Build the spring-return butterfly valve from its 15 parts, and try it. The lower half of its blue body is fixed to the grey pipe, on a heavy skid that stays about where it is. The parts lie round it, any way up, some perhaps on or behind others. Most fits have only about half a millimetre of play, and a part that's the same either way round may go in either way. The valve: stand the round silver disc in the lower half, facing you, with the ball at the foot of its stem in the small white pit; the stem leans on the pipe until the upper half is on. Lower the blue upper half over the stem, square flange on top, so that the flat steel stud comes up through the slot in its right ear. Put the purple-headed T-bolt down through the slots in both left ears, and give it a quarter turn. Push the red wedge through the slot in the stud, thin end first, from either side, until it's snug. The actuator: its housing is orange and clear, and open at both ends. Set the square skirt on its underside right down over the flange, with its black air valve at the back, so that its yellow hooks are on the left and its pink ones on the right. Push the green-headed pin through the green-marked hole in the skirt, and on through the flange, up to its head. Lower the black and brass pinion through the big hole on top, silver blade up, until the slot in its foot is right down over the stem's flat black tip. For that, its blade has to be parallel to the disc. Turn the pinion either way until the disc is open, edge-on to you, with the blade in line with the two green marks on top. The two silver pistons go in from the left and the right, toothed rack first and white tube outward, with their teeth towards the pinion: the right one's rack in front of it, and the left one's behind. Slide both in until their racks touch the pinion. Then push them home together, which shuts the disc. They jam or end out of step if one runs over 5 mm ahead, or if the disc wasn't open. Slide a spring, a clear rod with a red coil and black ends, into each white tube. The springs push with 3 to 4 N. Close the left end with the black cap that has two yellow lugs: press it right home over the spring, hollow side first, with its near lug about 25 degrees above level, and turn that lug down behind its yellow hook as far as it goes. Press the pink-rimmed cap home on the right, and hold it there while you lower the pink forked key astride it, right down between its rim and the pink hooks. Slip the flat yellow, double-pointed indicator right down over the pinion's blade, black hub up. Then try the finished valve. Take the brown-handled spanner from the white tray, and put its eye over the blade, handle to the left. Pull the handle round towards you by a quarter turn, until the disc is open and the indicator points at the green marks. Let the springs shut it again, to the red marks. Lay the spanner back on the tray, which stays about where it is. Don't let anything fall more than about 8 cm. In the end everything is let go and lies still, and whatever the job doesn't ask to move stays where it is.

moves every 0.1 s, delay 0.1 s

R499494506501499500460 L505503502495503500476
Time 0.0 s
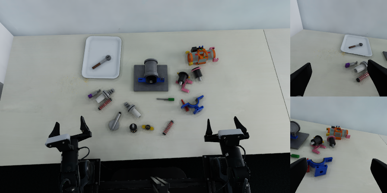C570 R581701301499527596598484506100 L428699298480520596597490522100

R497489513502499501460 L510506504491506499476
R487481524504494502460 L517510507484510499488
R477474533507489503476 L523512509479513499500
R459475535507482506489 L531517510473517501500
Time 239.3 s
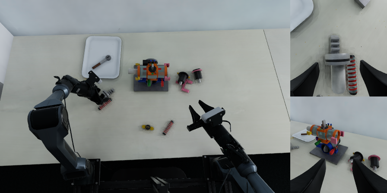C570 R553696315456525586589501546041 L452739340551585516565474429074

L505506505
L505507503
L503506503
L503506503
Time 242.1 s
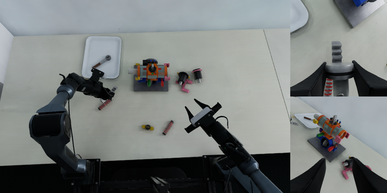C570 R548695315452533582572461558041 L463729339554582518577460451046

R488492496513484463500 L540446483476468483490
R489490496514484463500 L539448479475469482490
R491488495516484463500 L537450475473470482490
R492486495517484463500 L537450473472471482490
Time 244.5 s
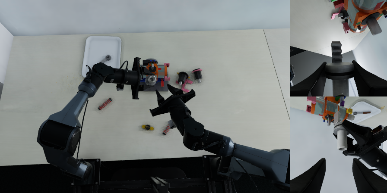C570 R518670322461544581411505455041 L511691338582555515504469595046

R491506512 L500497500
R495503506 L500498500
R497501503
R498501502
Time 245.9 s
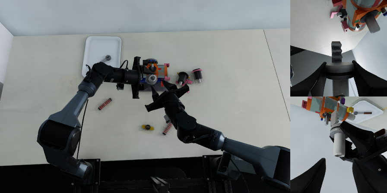C570 R514673327461544581412508453041 L511690339583554515503469595046

R492508516
R493507513
R495506512
R496504510
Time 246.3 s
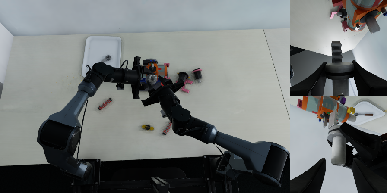C570 R511676332461545580412510453041 L511690339583554515503469595046

R497504508
R497503507
R497503507
R497503507
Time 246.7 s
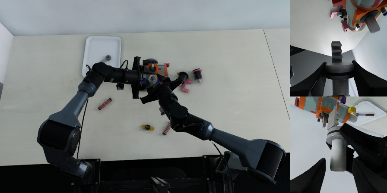C570 R509677335461545580413510452041 L511690339583554515503469595046

R498502506
R499501503
hold
hold
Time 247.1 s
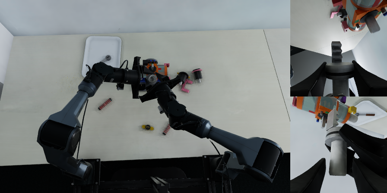C570 R509678337461545580413510452041 L511690339583554515503469595046

hold
R500499500500500501460
R500499500500500501460
R500500500500500500474
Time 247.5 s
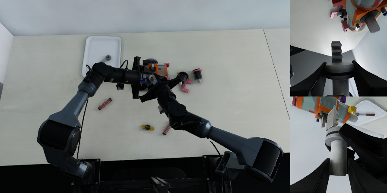C570 R509678337461545580413510452025 L511690339583554515503469595046

R500500500500500500477
R500500500500500500477
R500500500500500500477
R500500500
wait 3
L500500500500500500516
L500500499500500500516
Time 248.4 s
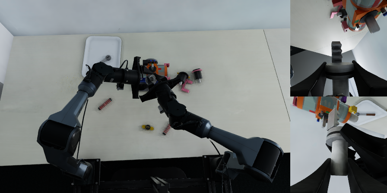C570 R509678337461545580413510453024 L511690339583554515503469595046

L495498499500499500514
L491497499
L477490497
L464484494
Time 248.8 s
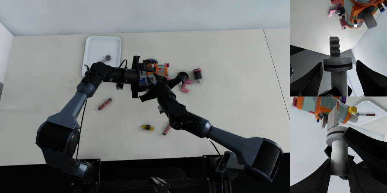C570 R509678337461545580412510453024 L510687339583553516502468595061

L470490494
L483500495498501502500
L494507496498501502500
L497508497498501502500
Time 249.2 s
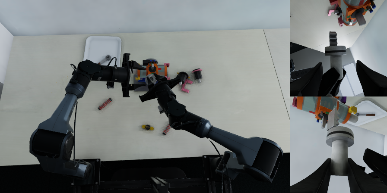C570 R509678337461545580412510453024 L502681338584552517501468595061

L498508498
L498508498
L498507498
L499506499
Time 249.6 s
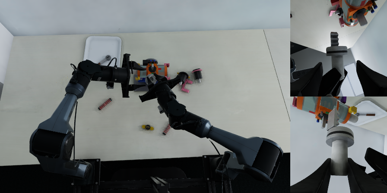C570 R509678337461545580412510453024 L502682337583553516502468595061

L500505499
L500503500
L500503500
L500502501
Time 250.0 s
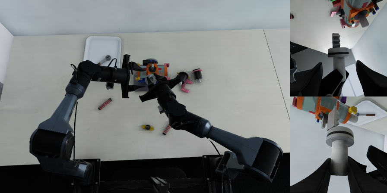C570 R509678337461545580412510453024 L502683337583554515503469595061

hold
hold
hold
hold
hold
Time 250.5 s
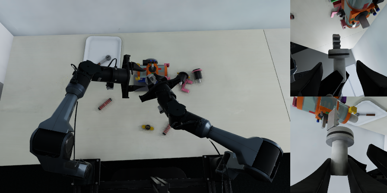C570 R509678337461545580412510453024 L502683337583554515503469595061

hold
R503497504499501505490 L495499493506501503500
R507495508498503510490 L491500486511502506500
R514491513496505519490 L483500474520504510500
R519489516495507525490 L477499467527505513500
R525487518492508531490 L472505464533507517500
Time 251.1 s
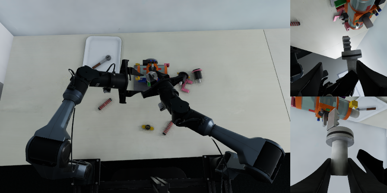C570 R511676340459542581410497456024 L498684331579558519508460591061

R529487518490508535490 L469510463536508520500
R532487515488508538490 L470516469538510522500
R534488511486508540490 L471518477539510523500
R534491506484507540490 L474518487539511524500
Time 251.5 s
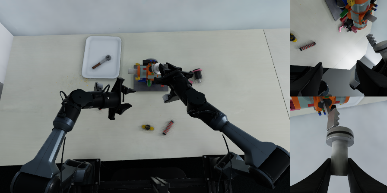C570 R521672347453534581415459468024 L489689317568566533529435570061

R535492502483506540490 L475517493539511525500
R534495496480506540490 L476514498539511525500
R534496492478506540490 L477512501539512525500
R531502489475505538490 L478508503539512525500
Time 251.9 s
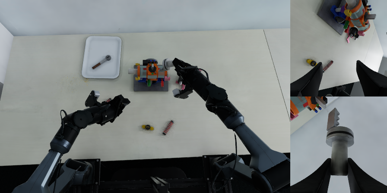C570 R534669349447528580438423486024 L481696313555567550556426537061

R530507487474505536490 L478505503539512525500
R528521495469505533490 L479500503539512525500
R526533503467505530490 L480497502539512525500
R522549517466503525490 L482493501539512525500
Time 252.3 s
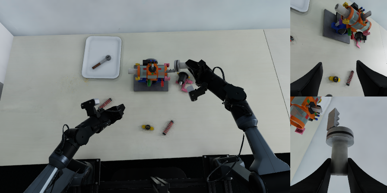C570 R545671347442531575469406515024 L475700312546559567579438500061

R519560528467502520490 L483491501539512525500
R517565532471501516490 L486489500537511524500
R517565532474501514490 L488487499536510522500
R516561526477501513490 L492485498531509518500
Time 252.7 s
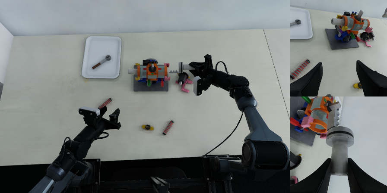C570 R551692356437545563487414548024 L469700311542544580590469470061

R515557521479501513490 L494485497527507516500
R508546514483501512490 L496486498521505511500
R502538509486501511490 L497487498518503508500
R491521504492501508490 L498488500512501504500
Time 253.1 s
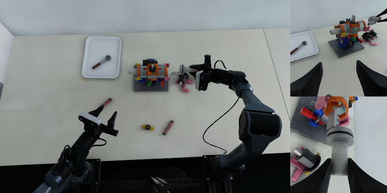C570 R556711362432552552494426566024 L467698309543530585590494457061

R484508501496501506490 L499490501508500501500
R485499501498501505490 L499491501505499499500
R490499501498501504490 L499492501504499499500
R496500501498502504490 L499492501504499499500
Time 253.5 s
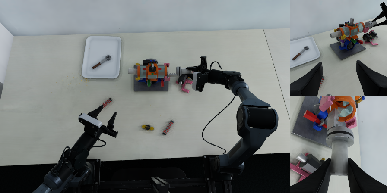C570 R552715362430552549495428569024 L467697309543527586589500455061

R499499502498503504490 L499493502504499499500
R499499502498503503490 L499494501503499499500
R499500502498503503490 L499496501
R499500501499502503490
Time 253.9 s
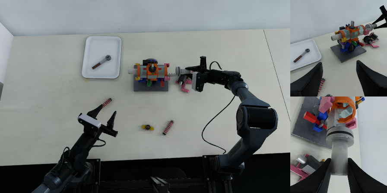C570 R552714362430552549496429570024 L467696309543524587590500456061

hold
hold
R499502499
R499502499
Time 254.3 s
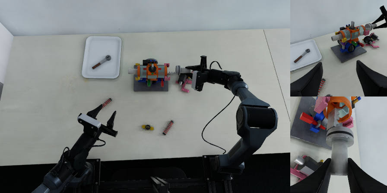C570 R552714363430550550499429570024 L467695309543524587590500456061

R499502498
hold
hold
hold
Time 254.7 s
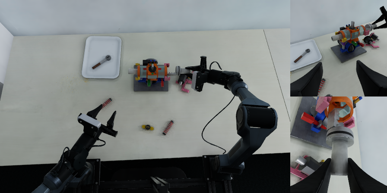C570 R552715363430551550499429571024 L467695309543524587590500456061

hold
hold
R497499500499500500490
R494498500498501501490
R494498500
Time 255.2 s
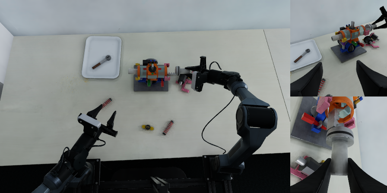C570 R551715362429551549499429571024 L467695309543524587590500456061

R494498500
R494498500
R496498501
R496498501
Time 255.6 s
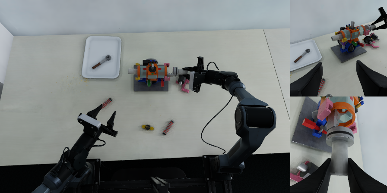C570 R548715362429551548499431572024 L467695309543524587590500456061

R495497501
R496497500
R495496500
R495496500
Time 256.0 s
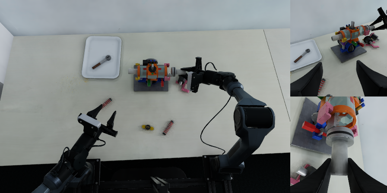C570 R546715361429551548499431572024 L467695309543524587590500456061

R494496500
R493497500
R494497500
R495497500
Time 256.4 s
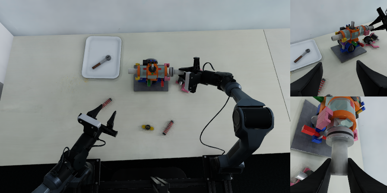C570 R544715361429551548499431572024 L467695309543524587590500456061

R495497500
R495497501
R495497501
R496497501
